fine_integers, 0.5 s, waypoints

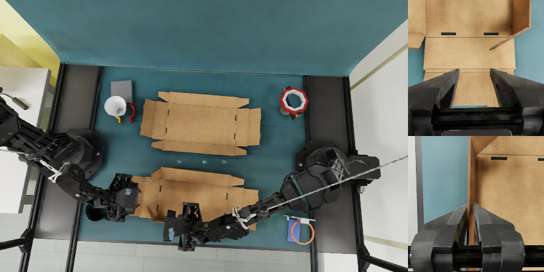R -229 64 44, 2 57 -82, 100 -5 0, 3. L -151 210 71, -3 -49 -87, -100 5 0, 39. Camera -151 -23 1026, 24 1 -97, 5 -100 0
-22856,6444,4392,-19244,-18349,-5976,278,-15075,20976,7118,18809,-19744,4896,3872

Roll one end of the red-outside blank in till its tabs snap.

-22051,6075,3409,-19683,-18301,-5870,0,-10434,25575,6823,18978,-19896,4794,3012
